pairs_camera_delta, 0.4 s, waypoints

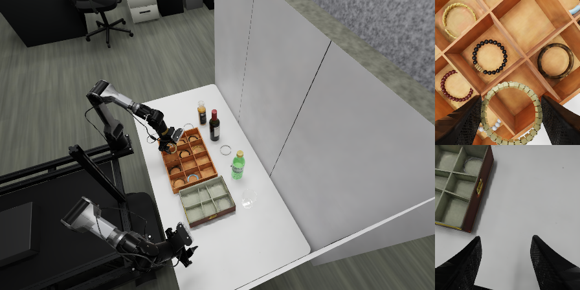R -103 366 870, 49 14 86, 59 68 -44, 50. L -242 10 1211, 15 59 79, -31 79 -53, 60. Camera 1133, 0 -55 -83

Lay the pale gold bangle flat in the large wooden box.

R: position x=+0 y=+0 z=+0 grip=+1 | L: position x=-10 y=+11 z=+7 rotation rx=+0.5 ry=+0.1 rz=+1.5 grip=-5
